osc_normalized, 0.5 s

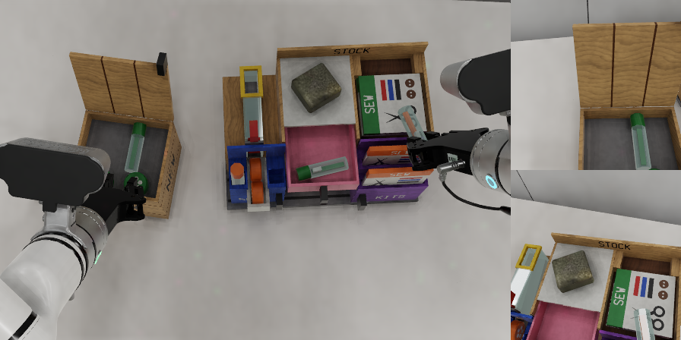R 412 -168 195, 40 25 -88, 34 -93 -11, 16. L 363 181 137, 57 -6 -82, -11 -99 0, 22. Camera 165 10 905, 28 1 -96, 5 -100 0

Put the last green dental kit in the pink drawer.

[0.000, 0.000, 0.000, 0.000, 0.000, 0.000, 1.00, 0.295, -0.024, -0.135, -0.003, -0.005, 0.014, 0.31]
